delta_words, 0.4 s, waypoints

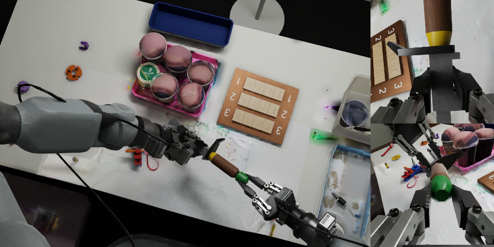R 150 1159 119, -71 33 62, 70 23 68, 26. L 45 1210 207, 66 75 -2, -47 39 -79, 24. Camera 1317, 0 97 22, 100 0 0

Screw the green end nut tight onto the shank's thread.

R left 1 tipaway 0 open 14 L right 1 near 1 tipaway 0 close 24
